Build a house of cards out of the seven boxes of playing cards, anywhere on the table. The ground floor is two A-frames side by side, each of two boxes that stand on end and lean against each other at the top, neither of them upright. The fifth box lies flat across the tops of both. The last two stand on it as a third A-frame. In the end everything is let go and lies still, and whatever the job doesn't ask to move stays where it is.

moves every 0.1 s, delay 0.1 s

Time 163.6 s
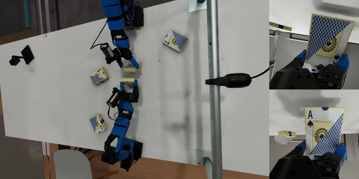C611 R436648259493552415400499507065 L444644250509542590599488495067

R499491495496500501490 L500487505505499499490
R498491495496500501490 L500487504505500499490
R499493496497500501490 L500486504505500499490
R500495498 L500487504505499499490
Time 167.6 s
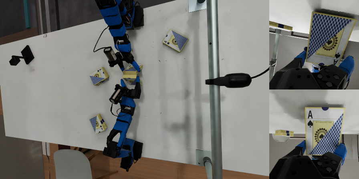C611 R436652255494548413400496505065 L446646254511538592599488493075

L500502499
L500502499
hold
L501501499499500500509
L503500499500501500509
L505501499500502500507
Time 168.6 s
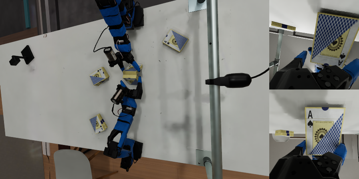C611 R436652255494548413400496505065 L448646254513537592599488490084

R500500500500500500512
R500500500500500500511
hold
hold
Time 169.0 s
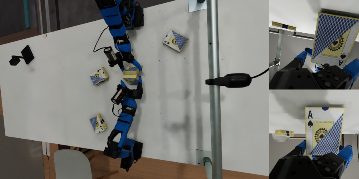C611 R436651255494548413400496505075 L448646254514537592599488490084

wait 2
R499499500500501500509
R498500500500501500509
R496499500499502500506
R494500500500503500500
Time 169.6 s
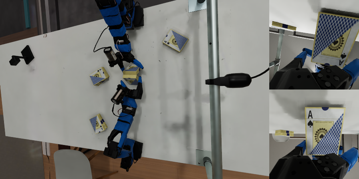C611 R436651255494548413400496505084 L448646254514537592599488490084

R494500500
R495500500500503500500
R495498502 L500498497
R496496504 L499495495
R497492508 L498493489
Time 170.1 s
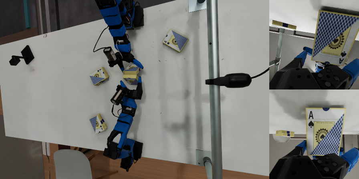C611 R436651255493549413400496505084 L448644254514536592599488490084

R497490511 L497490483
R496487512500503499500 L486492481495497503500
R495485512500503499500 L477496480491495506500
R488485506504508497500 L463501479486490508500
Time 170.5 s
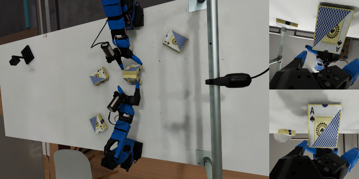C611 R435647260493550414400496506084 L446640247513539591599490491084

R482486501508512494500 L451505478482487509500
R472486494513519491500 L449507474479486509500
R465491491517524487500 L450506471478486507500
R460498492518526486500 L454507468477487505500
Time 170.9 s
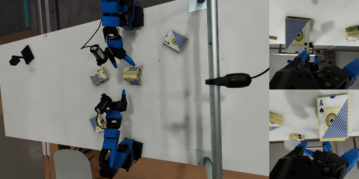C611 R428643260484565425403501522084 L428642237492563577600503508084

R459502494518526486500 L457506467478488504500
R457504497518527485500 L457504467477488501500
R457505499517528485500 L457505465476487498500
R457509502515528486500 L457506464475487494500
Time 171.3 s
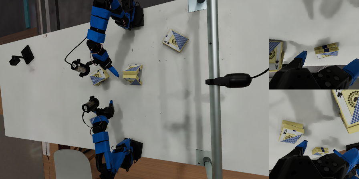C611 R413644259477586454417508555084 L410644223479585549597512521084

R458512504515527486500 L457508461473488490500
R462515507513524487500 L461508460476488487500
R466517508511522489500 L465509459479489484500
R475517508509517491500 L474511465485491485500
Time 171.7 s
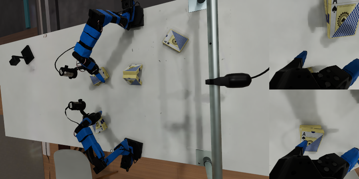C611 R399649261484597480440507580084 L394648206489599511594507532084

R481516507507513493500 L482512472490493488500
R490511505504509496500 L491510483495496493500
R494508504502506498500 L495509491498497497500
R497502503501504499500 L498505497
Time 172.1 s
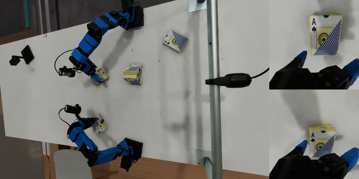C611 R394655262490599490451504587084 L388652197503600498592498539084

R497501503500504499500 L499503497
R496498503499504500500 L499502497
R497499503500504500500 L499502498
R498500503500504500500 L498501498
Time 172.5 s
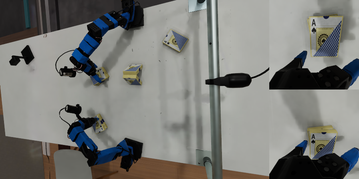C611 R394656263491599491451503587084 L388653197504600498592498539084

R497499502500504500500 L498501498
R498498501 L499501499
hold
hold
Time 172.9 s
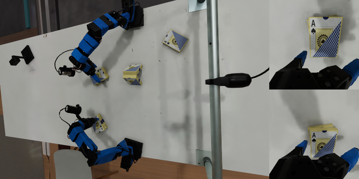C611 R393655263490599490454504588084 L388653197504600497592497539084

hold
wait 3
R500502500
R501503500
R501507500501499499500
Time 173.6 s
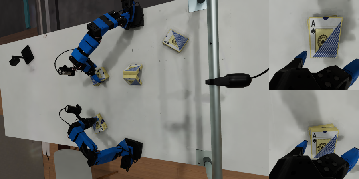C611 R393656263491599491454504589084 L388653196504600497592497540084

R502510498
R502511497500499500500
R504512497502498499500
R503508498
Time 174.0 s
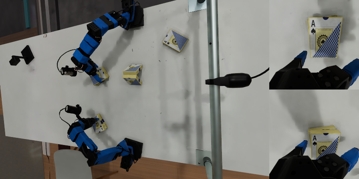C611 R393659263491599492454503589084 L388653196504600497592497540084

R503507498
R502506496499498500500
R503507496
R504507495
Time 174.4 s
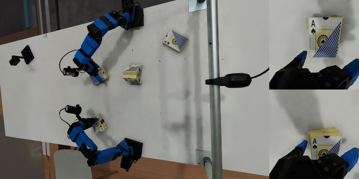C611 R393661263492599492454503589084 L388653196504600497592497540084

R504507495500497500500
R504506496
R503504497
R503503498
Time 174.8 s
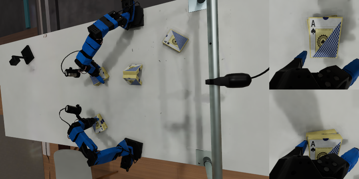C611 R393663262492599492454503589084 L388653196504600497592497540084

R503503498
R503502498501498499460
R502500497500498500460
R503501498500498500460
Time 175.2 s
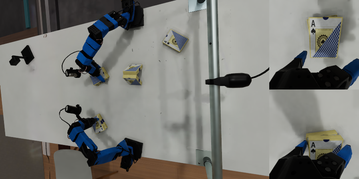C611 R393664262492599492453503588069 L388653196504600497592497540084

R503502499501499499460
R502502500501499499460
R502503500501499499460
R502501500
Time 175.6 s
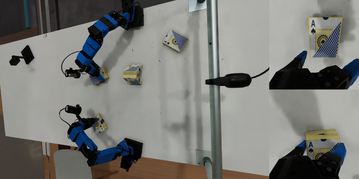C611 R393663261491599492453503588064 L388653196504600497592497540084

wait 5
R500497499499500501490
R500493498
R499485498497499503490
R496477497495500504490
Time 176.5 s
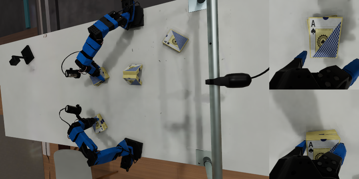C611 R394663261492599492453503588064 L388653196504600497592497540084

R488474504495499505490
R479471509494499507490
R469478523497497506490
R462488536500497505490
